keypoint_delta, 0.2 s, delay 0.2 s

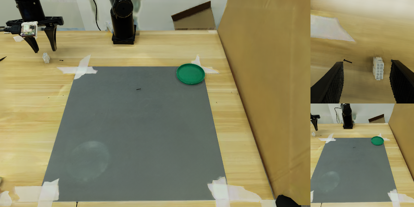R -328 395 509, 3 97 -26, -98 -1 -17, 44. Camera 458, 1 80 60, 100 -1 0

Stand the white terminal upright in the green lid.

R488496514503500500494501504
